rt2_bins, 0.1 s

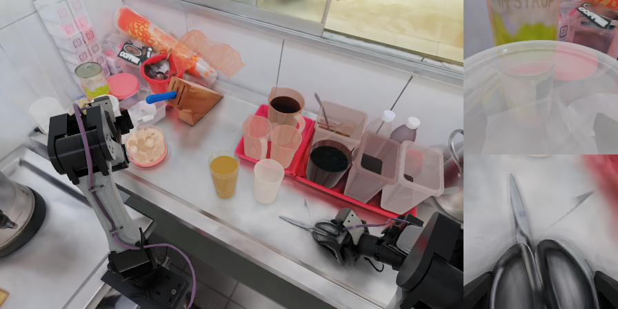R 335 -148 14, 15 82 -55, 98 -19 -1, 73. L 327 620 128, 64 75 -17, 76 -64 0, 79. Camera -60 -49 767, 54 29 -79, 48 -88 0

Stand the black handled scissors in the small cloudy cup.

0 128 128 128 128 128 128 98 128 128 128 128 128 128 35
